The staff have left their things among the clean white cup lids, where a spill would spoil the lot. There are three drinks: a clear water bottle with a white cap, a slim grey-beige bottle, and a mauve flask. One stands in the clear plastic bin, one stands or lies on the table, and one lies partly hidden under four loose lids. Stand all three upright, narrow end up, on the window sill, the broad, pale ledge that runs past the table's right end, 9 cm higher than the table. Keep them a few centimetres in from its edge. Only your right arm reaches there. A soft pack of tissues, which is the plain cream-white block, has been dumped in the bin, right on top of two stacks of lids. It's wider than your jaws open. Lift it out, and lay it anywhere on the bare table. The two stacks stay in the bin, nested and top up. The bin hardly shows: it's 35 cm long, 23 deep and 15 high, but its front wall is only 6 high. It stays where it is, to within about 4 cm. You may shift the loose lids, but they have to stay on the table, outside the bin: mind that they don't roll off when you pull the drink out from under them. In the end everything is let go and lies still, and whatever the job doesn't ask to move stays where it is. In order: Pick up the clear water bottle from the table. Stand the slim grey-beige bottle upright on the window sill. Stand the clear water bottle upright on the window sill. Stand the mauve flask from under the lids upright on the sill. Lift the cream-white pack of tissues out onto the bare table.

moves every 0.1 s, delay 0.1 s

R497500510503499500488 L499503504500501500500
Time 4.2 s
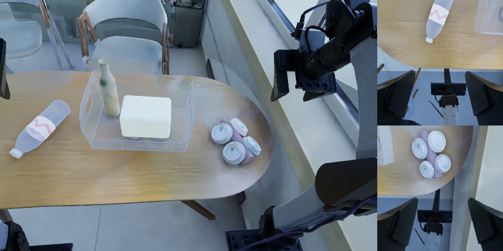C549 R578595362493587549599501512087 L404596344495588547600501509087

R494499519506498500488 L498506509500503501500
R480500539513494501492 L495517519499507501500
R467500556518491501500 L493527527497510502500
R448503563522487503500 L492542535495514501500
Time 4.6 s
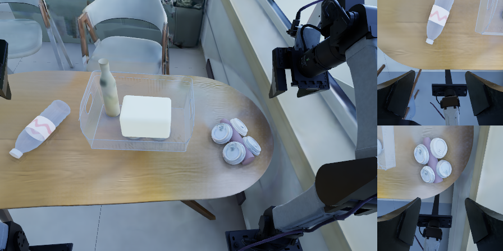C549 R574596367491584553599500516076 L403599346495589546600502506087

R436503565524485505500 L492551539494517500500
R427503558525484507500 L492557540495519500500
R422499554526485509500 L492559541496521499500
R418497547527485511500 L492559541499521499500
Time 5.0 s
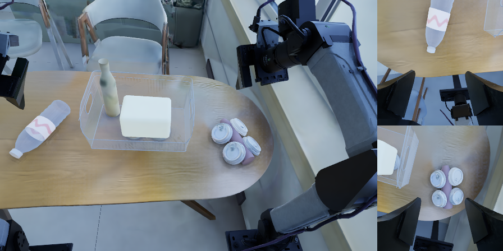C549 R553602381476574563594500535076 L400616356501593536600502492087

R415494542527485512500 L491559542501520499500
R413493535527486514500 L492557535503516499500
R411490530527487516500 L493553529504513499500
R410489522527487518500 L496542517503509498500
